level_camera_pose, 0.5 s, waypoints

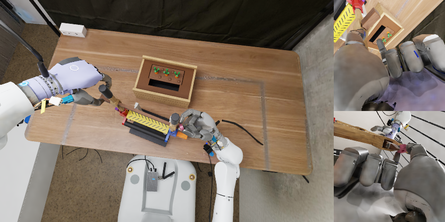R 51 537 96, -82 -47 -32, 38 -3 -92, 17, tips -60 -147 228, -58 -174 229, -30 -142 132, -10 -145 128, 10 -152 121. L -202 514 197, 0 100 -1, 33 1 94, 29, tips -56 153 215, -55 192 217, -24 158 120, -4 160 116, 15 166 107. Camera 882, 0 96 27, 100 0 0
R513634274418453468538497408017t500500500i500500500m500500500r500500500l500500500 L449628299500600499533501594029t500500500i500500500m500500500r500500500l500500500

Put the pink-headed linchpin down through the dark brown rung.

R514635274417454468538496408000 L450628299500600499533501594030
